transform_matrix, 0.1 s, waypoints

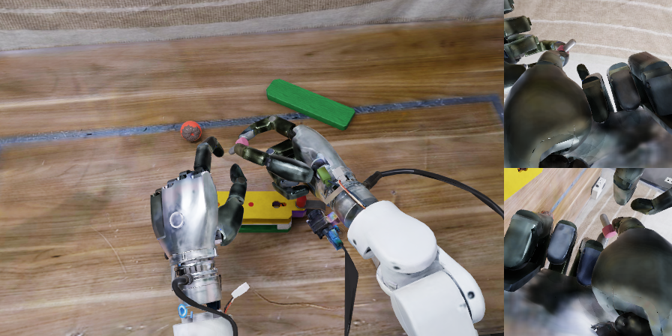R 520 -17 240, 38 92 -7, -84 37 39, 13, tips -7 -147 241, -7 -168 241, 5 -144 145, 30 -140 147, 46 -147 132. L 487 7 245, 83 -41 -38, 56 60 57, 19, tips -44 149 232, -43 178 230, -22 150 141, 1 149 140, 15 160 128. Camera 29 42 881, 57 -9 -82, -15 -99 0
right matrix: -0.391 -0.840 0.377 0.520 0.090 0.373 0.923 -0.017 -0.916 0.395 -0.070 0.240; gripper: 0.013; thumb: -0.007 -0.147 0.241; index: -0.007 -0.168 0.241; middle: 0.005 -0.144 0.145; ring: 0.030 -0.140 0.147; little: 0.046 -0.147 0.132
left matrix: 0.009 0.559 0.829 0.487 0.687 0.599 -0.411 0.007 -0.726 0.574 -0.379 0.245; gripper: 0.019; thumb: -0.044 0.149 0.232; index: -0.043 0.178 0.230; middle: -0.022 0.150 0.141; ring: 0.001 0.149 0.140; little: 0.015 0.160 0.128

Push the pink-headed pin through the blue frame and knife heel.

right matrix: -0.387 -0.844 0.372 0.519 0.083 0.370 0.925 -0.017 -0.918 0.389 -0.073 0.240; gripper: 0.000
left matrix: 0.010 0.561 0.827 0.481 0.690 0.595 -0.412 0.011 -0.724 0.575 -0.381 0.247; gripper: 0.021; thumb: -0.044 0.150 0.231; index: -0.042 0.177 0.230
